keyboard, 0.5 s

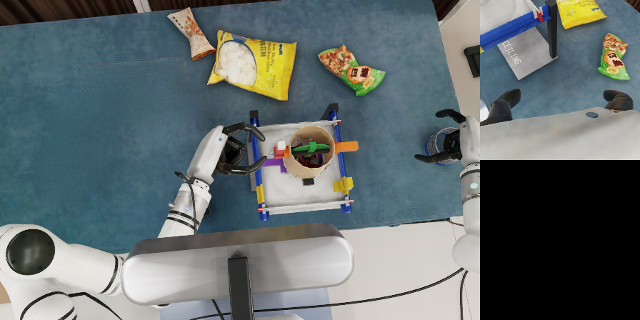R 409 854 248, -57 75 34, 49 -3 87, 97, tips -2 75 139, -10 162 145, -18 69 92, -34 75 80, -50 77 69. L 43 748 195, 99 10 10, -10 -1 99, 29, tips -1 97 119, 17 124 146, 21 69 88, 37 74 78, 53 78 69. Camera 1119, 0 97 23, 100 0 0

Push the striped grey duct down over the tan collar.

R> d45 f37 w10 k1 e7 l3 z6 L> a2 r1 s3 i1 l10 x1
